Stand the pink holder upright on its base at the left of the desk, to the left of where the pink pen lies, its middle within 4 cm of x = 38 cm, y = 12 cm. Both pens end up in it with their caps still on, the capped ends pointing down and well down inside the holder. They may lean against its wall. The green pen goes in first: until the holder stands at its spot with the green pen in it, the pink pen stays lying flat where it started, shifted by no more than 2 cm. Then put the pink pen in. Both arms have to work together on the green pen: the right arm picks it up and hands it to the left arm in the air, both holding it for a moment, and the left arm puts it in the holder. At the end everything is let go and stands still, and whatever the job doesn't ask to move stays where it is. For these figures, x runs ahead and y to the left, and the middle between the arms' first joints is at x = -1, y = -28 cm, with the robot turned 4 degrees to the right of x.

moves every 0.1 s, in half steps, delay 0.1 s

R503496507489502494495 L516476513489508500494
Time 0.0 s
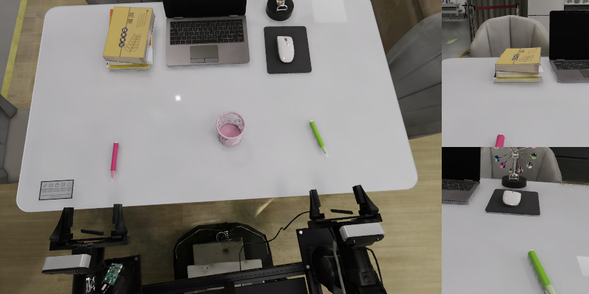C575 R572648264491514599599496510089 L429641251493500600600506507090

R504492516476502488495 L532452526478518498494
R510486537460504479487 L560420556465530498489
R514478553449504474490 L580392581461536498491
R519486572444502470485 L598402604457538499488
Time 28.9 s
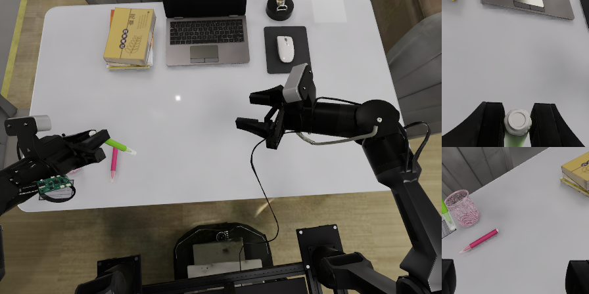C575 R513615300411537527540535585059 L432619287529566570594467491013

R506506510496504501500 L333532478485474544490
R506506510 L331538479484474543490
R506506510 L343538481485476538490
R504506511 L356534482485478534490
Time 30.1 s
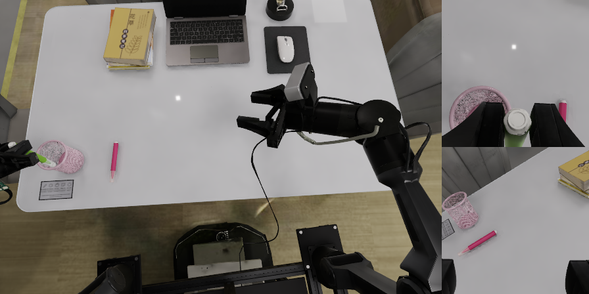C575 R513615301411537528541536584059 L394624282494575566599498512013

R501506504 L479512495497496508490
R501506504 L479512495497496508490
R501506504 L479514495496496506490
R499506503 L479514495496496506490
R499504503 L480514497496496506490
R499504503 L481514496496496506490
R499504503 L481512496496496506490
R499504503 L481514496496496506490
R501504502 L481514496496496506490
R501504502 L481512496496496506490
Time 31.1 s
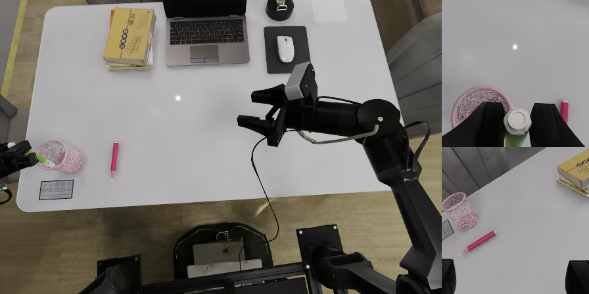C575 R513615301411537528541536583059 L394624282494575566599498512013

L481514496496496506490
L481514496496496506490
L464514505494482507490
L447516514494468507490
L420518526495448508490
L404520535495434508490
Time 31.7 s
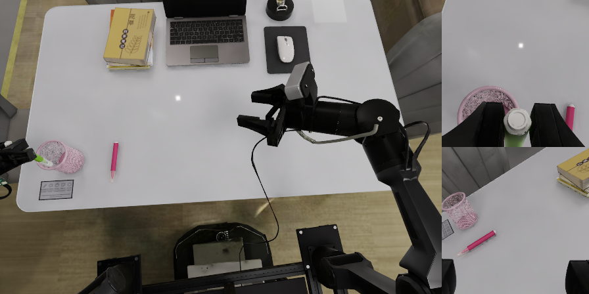C575 R513615301411537528542536583059 L389625284486577563597498524013

L410542533497440510490
L424562525498452511490
L447582514499472513490
L467596504499488513490
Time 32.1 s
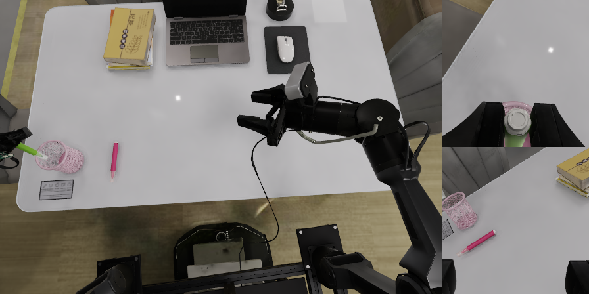C575 R513615301411537528542537583059 L380636289470579554585497552013

L478598500499498515490
L483594500499502515490
L484576502499504515490
L484560502499504515490
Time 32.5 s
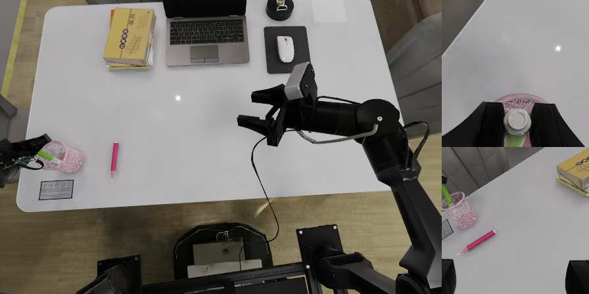C575 R514615301411537528542536583059 L379652288469579553584498554013

L486542503499506515490
L488530502501506515490
L490516502501506515490
L492506501499506515490
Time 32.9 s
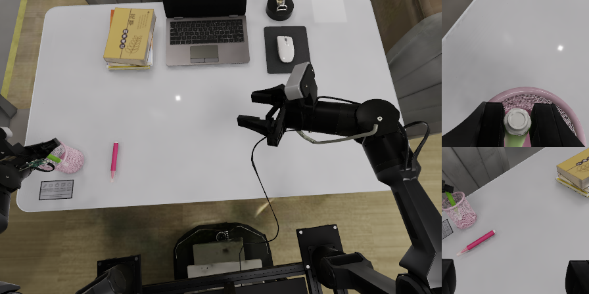C575 R514615301411537528542536583059 L379657288468578553584498554013

L492500501499506513490
L491500499499506513490
L489500500499506513490
L489500498499506513490
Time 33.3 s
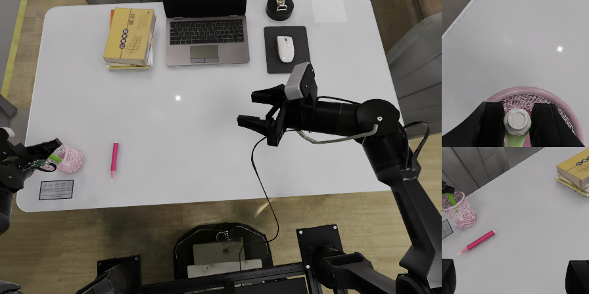C575 R514615301411537528542536583060 L379657289468578553584498554013

L489498498499506513490
L489498498499506513490
L489498498499506513490
L489498498499506513490
L489498498499506513490
L489498498499506513490
L489498498499506513490
L490498497499506513490
L490498497498506511490
L490498497498506511490
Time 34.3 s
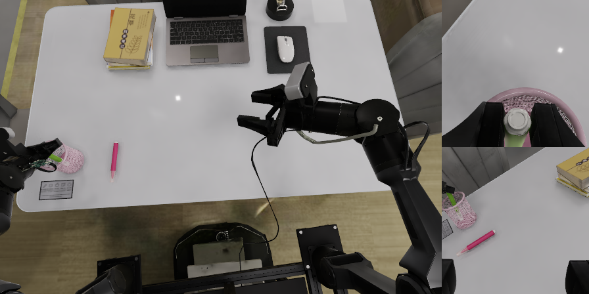C575 R514615301411537528542536583060 L379657289468578554585499553013

L491498499498504511490
L491498499500504511490
L491498499500504511490
L493498498499504509490
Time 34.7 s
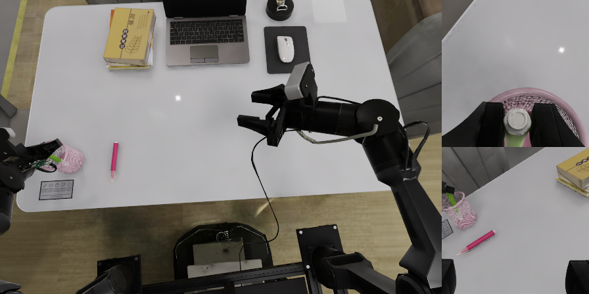C575 R514615301411537528542536583060 L379657289467578554585499553013

L493498498499504509490
L493498498497504510490
L493498498497504510517
L493498498497504510517
L493498498499504509513
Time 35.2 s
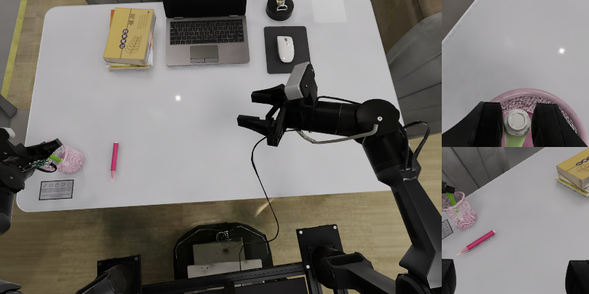C575 R514615301411537528542536583060 L379657289467578554585499553028

L493498498499504509500
L493498498499506509500
L493498498499504509500
L498480490499504509500
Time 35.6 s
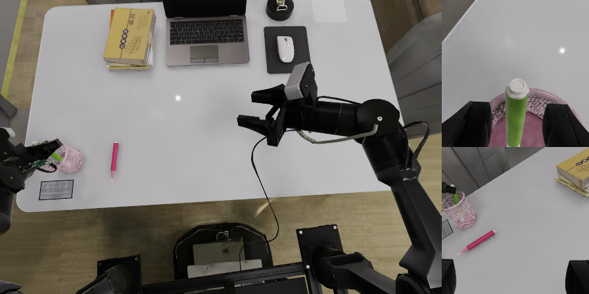C575 R514615301411537528542536583060 L379657289467578554585499553029

L504462481499504509500
L529444470491512510500
L554430462485522510500
L577452471476536509509
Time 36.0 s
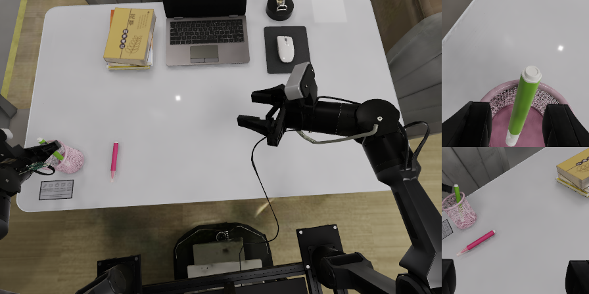C575 R514615301411537528542536583060 L385649285471580553588501548031

L589482481469548510509
L596512487465554509509
L597526491463556510506
L595540491465554509506
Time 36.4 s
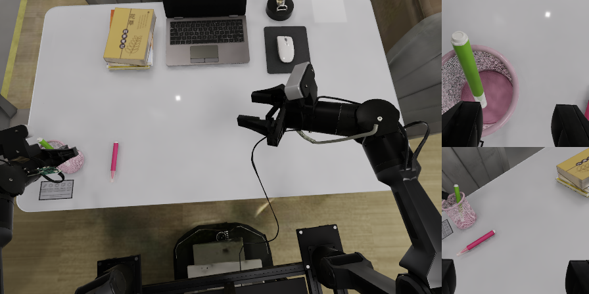C575 R514615301411537528542536583060 L400650285483587547597506524042

L593554490465554509500
L573566489468546510500
L557572487469540510500
L537564484476530509500
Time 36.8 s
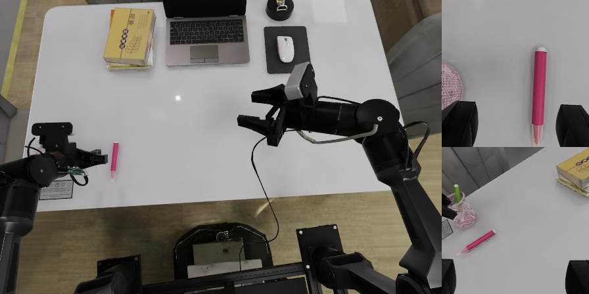C575 R514615301411537528542536583060 L416657286494593537600508495045

L521554483480522510500
L507536484487514509500
L496524489491508510500
L489516489493506509500
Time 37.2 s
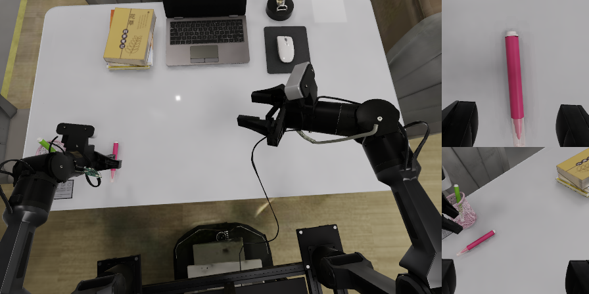C575 R514615301411537528542536583060 L419661285496594533599508489045

L489516487493506509500
L489514487493504509500
L489514487493504509500
L489514487493504509500
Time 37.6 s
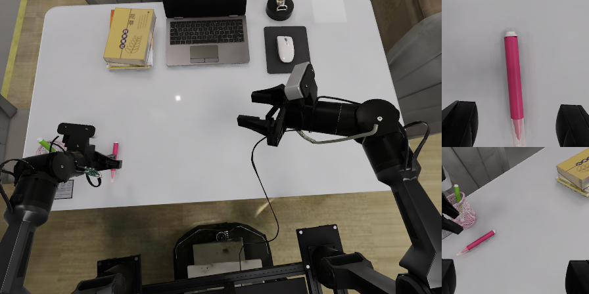C575 R514615301411537528542536583060 L419661285496594533599508488045

L487514488493504509500
L487514488493504509500
L489514487493504509500
L489514487493504509500
L489514487493504509500
L487514488495504508500
L486526508485504506500
L485534529479504502500
L485548557468506500500
L486556570461506498500
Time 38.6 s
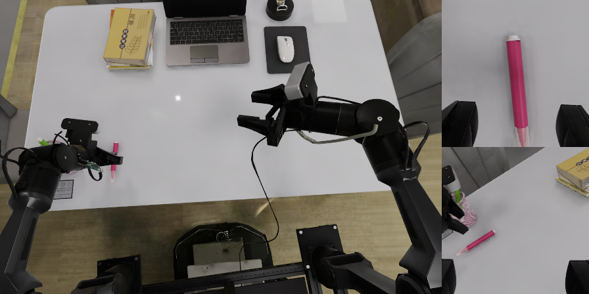C575 R514615301411537528542536583060 L418667293497597523599506486045

L488576547463506497500
L495592519469506497500
L497584493476504499500
L498568484483504500500
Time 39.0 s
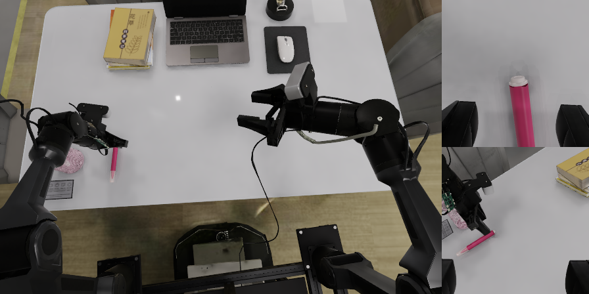C575 R514615301411537528542536583060 L417682298500600508599501484045

L497544486490502502500
L499530485490502502500
L500516483492502501500
L499504481493502503500
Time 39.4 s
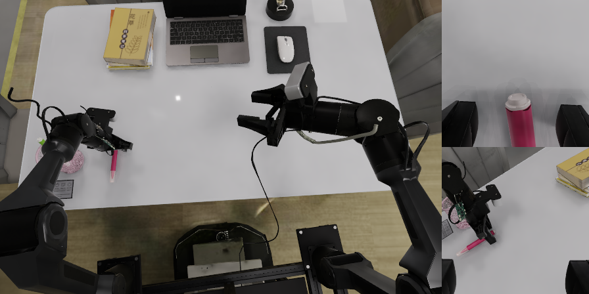C575 R514615301411537528542536583060 L417687299500600506599501484045

L500502483494502502500
L500502483494502502500
L500502483494502502500
L500504483494502502500
L500502483494502502500
L500502483494502502500
L500502483494502502500
L500504483494502502500
L500504483494502502500
L500502483494502502500
L500502483494502502500
L500504483494502502460
L500502483494502502460
L496502484494502502469
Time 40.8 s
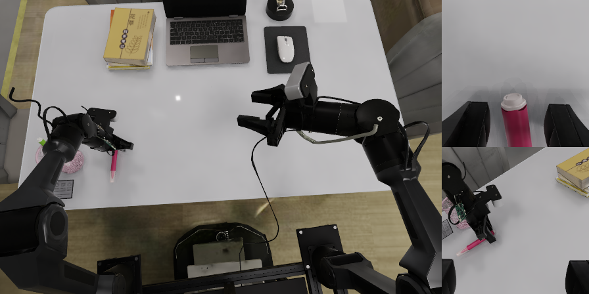C575 R514615301411537528542536583060 L418687299500600506599501483013

L494504485494502502488
L494504485494500502488
L494504485494500502488
L492482486
L492462486499500503490
L493428488501500504490
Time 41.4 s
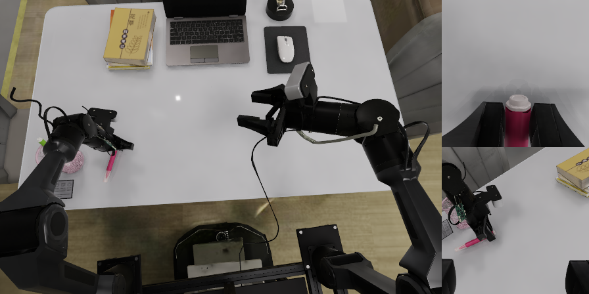C575 R514615301411537528542536583060 L418685298500600506599501483013

L493396492506500504490
L481376490512492504490
L471368485517484504490
L451380474523468504490
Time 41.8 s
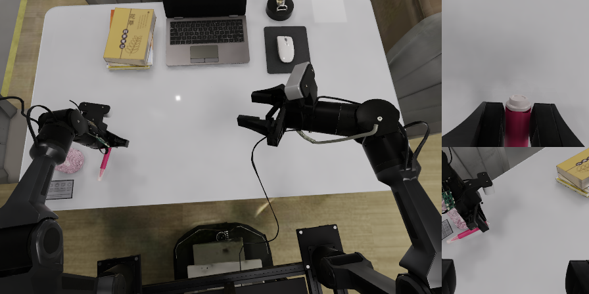C575 R514615301411537528542536583060 L417671298500599512599502485013

L436392467525454503490
L428408457527446503490
L428420453529444502490
L436432456529450502490
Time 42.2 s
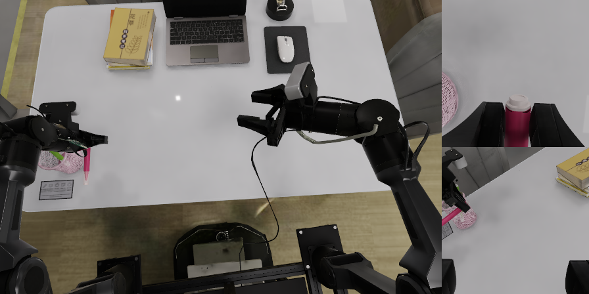C575 R514615301411537528542536583060 L408656292495597524599503512013

L443438462527454503490
L456452474522466502490
L465462481517474504490
L475474490512484504490
